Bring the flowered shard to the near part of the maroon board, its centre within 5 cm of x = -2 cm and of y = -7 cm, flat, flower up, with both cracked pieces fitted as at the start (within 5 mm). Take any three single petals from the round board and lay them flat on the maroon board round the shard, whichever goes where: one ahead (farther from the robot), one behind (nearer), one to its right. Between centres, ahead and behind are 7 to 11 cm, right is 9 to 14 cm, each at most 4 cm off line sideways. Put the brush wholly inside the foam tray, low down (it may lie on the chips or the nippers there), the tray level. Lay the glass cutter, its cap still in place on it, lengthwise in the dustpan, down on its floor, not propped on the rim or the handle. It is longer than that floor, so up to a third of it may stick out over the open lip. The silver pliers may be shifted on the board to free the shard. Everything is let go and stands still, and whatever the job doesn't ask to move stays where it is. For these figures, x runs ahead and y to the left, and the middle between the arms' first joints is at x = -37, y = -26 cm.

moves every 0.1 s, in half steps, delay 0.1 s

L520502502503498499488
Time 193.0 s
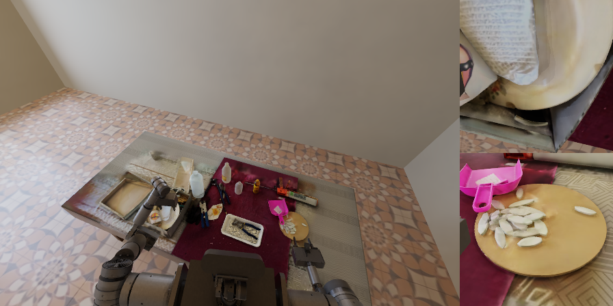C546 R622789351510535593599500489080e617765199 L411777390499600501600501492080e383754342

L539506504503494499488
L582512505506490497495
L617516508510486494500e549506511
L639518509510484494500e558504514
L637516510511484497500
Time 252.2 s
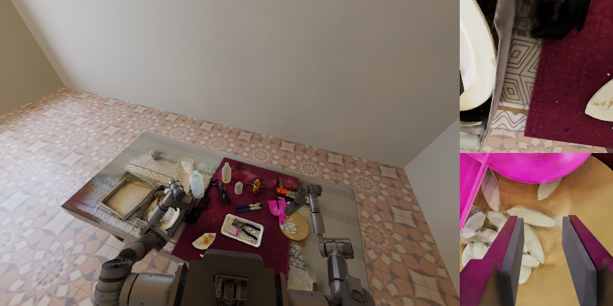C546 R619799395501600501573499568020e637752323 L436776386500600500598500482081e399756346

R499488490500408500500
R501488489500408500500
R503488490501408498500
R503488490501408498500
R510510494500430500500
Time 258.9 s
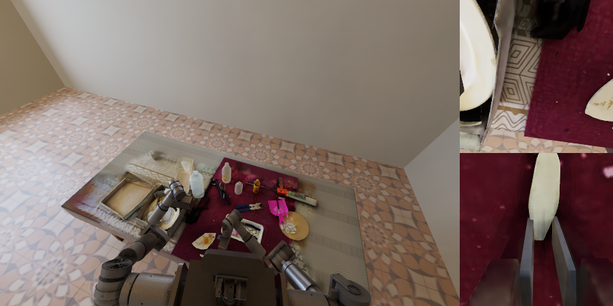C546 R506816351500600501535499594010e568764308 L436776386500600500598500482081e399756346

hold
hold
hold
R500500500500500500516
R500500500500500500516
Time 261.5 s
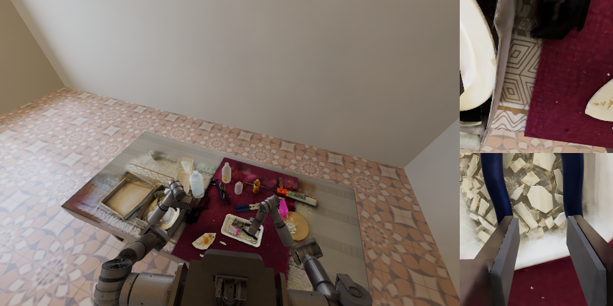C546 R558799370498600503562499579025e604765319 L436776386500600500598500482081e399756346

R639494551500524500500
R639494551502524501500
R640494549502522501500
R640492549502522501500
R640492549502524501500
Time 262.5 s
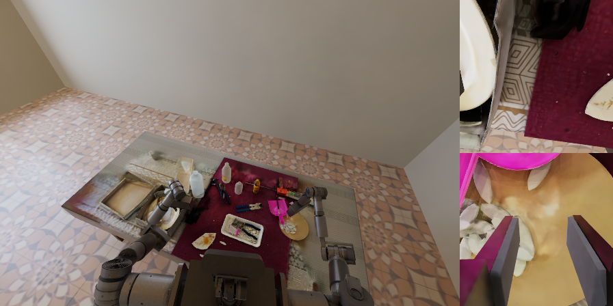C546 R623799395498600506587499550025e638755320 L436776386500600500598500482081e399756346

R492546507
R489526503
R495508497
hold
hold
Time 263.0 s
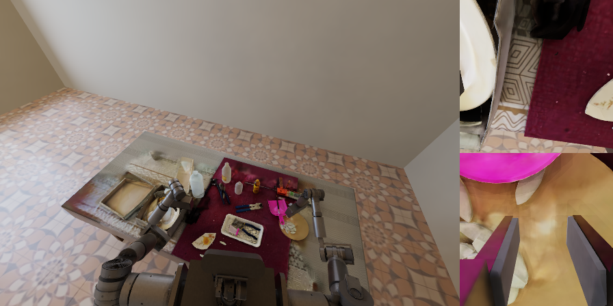C546 R623806396498600505587499549025e636757319 L436776386500600500598500482081e399756346

R495514504500498500508
R489526508500498500508
R484532507
R484534507
R489526503
R493518501
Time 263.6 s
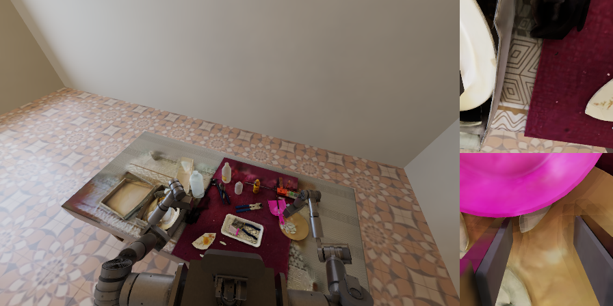C546 R620812398498600505587499549033e634758319 L436776386500600500598500482081e399756346

R504510500
R513504501500496500500
R515500502500492500500
R516500504500490500500
R515500506501488498500
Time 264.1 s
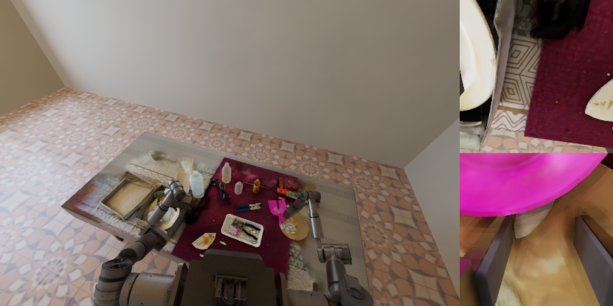C546 R621815398497600505585500553033e634758319 L436776386500600500598500482081e399756346

R513500505500486500500
R513500505500486500500
R515498506500488500500e498498503
R513498505500488500500e496498503
R507500504500490500500
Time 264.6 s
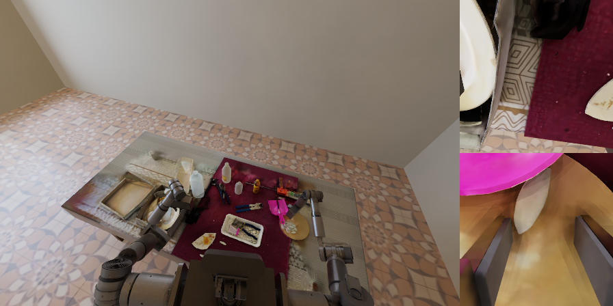C546 R625814400497600505577499564033e636756320 L436776386500600500598500482081e399756346

R505500503500494500500
hold
hold
hold
R496500500500504500489
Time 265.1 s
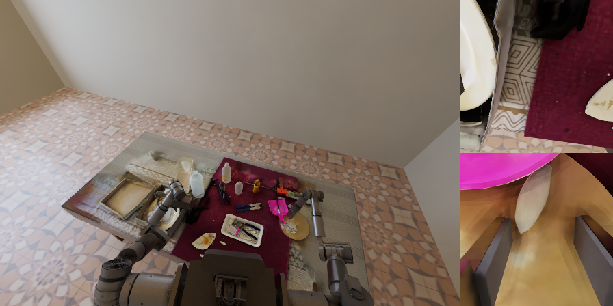C546 R626815400497600504575500566033e635756320 L436776386500600500598500482081e399756346

R490500501500510500489
R486498504500512500495
R486498504500512500500
R486498504500510500500
R486498504500510500500
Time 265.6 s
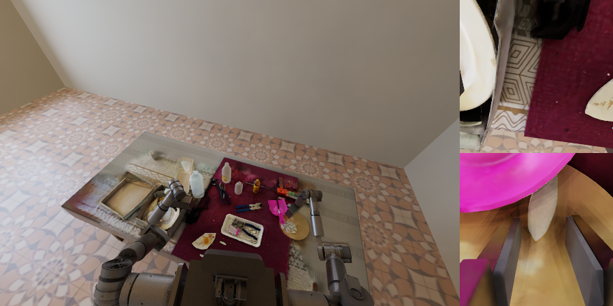C546 R624815401498600504581499559024e634756321 L436776386500600500598500482081e399756346

R492500502502506501500
R497502501
hold
hold
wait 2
R500502500498500499486
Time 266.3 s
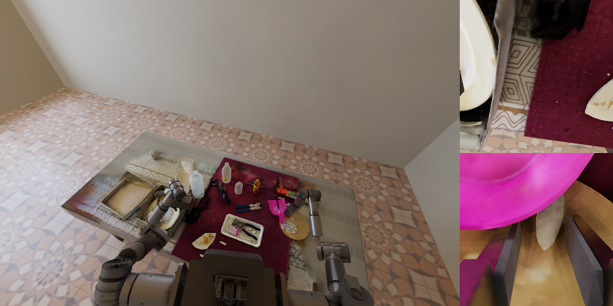C546 R623814401498600505583499556024e633757321 L436776386500600500598500482081e399756346

R500500500500500500486
R500500500500500500495
hold
hold
hold
R500500500500500500506
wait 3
R508488498
R517476494
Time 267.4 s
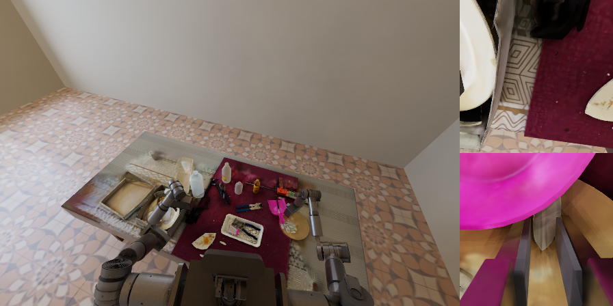C546 R623814401498600505583499556013e633756321 L436776386500600500598500482081e399756346

R518456492
R515438494
R466450504505498503500
R419468510509494508500
R380486510511490509500
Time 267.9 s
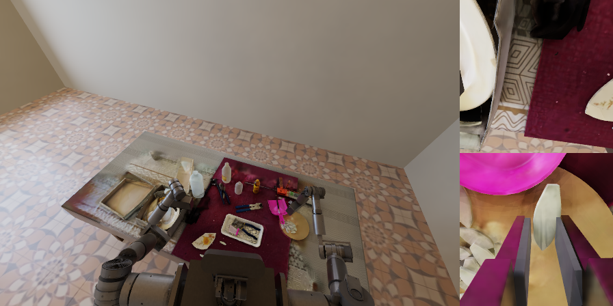C546 R620803400496600507582499557013e633755322 L436776386500600500598500482081e399756346

R362494509513490510500e428528498
R354498507512490511500e421526497
R352498506511490513500
R354498510512488511500
R355498508510490510500
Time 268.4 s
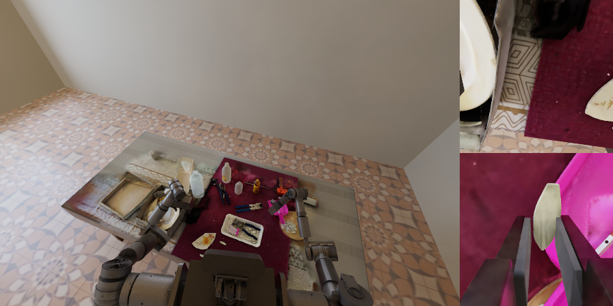C546 R586801403486597518577500563013e617760322 L436776386500600500598500482081e399756346

R356498504510490510500
R353496500510490510500
R356500490509490508500
R357500484508490507500
R360504476506490506500
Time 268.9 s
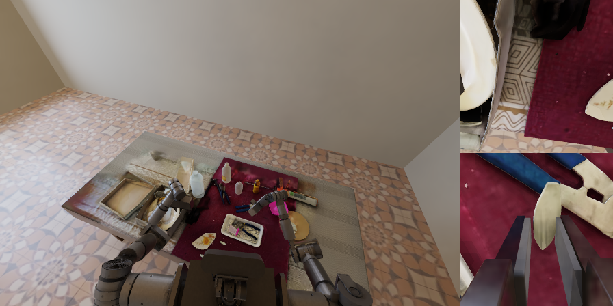C546 R550801404477594526572499569013e599763320 L436776386500600500598500482081e399756346

R361504470504490505500
R362506459503492504500
R364506456503492504500
R364508449501492503500
R367510443499492502500
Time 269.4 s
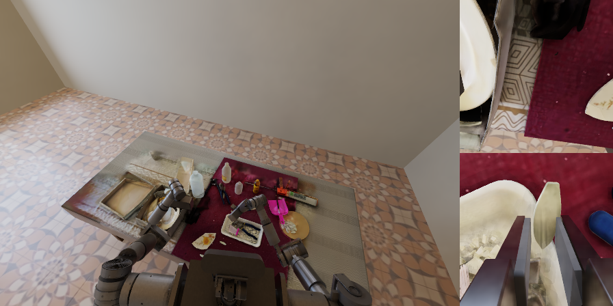C546 R515802396472592527567499574013e581762317 L436776386500600500598500482081e399756346

R364510440500492500500e439482491
R367510439500492500500e441478494
R390512452501492498500
R406520459500494500500
R439536470
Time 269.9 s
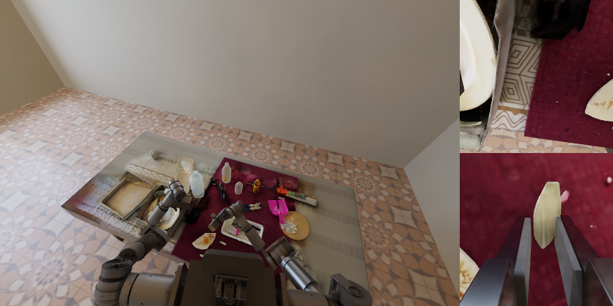C546 R483807382470592525563500577013e566759314 L436776386500600500598500482081e399756346

R470552488
R488542493
R497526498
R497512498
R500504500
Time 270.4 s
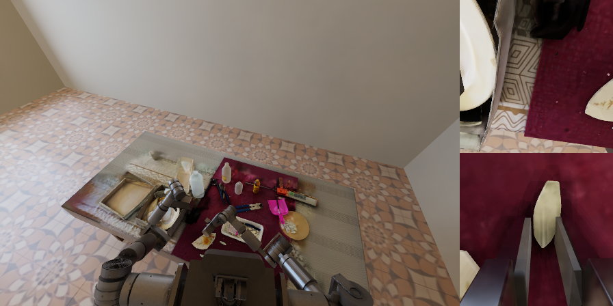C546 R476815379469592525562500579012e565757315 L436776386500600500598500482081e399756346

hold
hold
R500502500500500500514
R500502500500500500513
R500500500500500500505
